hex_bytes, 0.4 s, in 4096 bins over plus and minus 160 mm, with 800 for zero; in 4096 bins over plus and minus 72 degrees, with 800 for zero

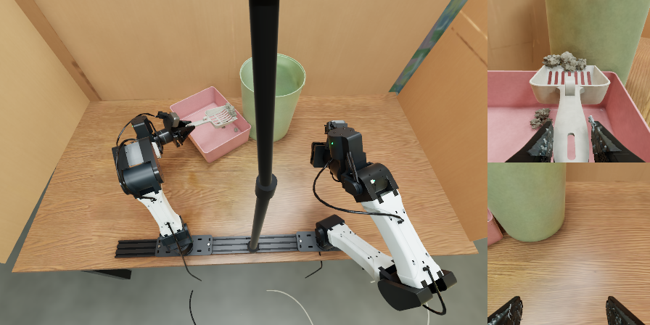R 245 600 420, -2 58 81, 100 0 2, 51. L -209 733 612, 82 9 57, 57 -1 -82, 21. Camera 909, 0 86 52, 100 0 0

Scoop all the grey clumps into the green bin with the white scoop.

8008008008008008007377F87FF802800800800FFF
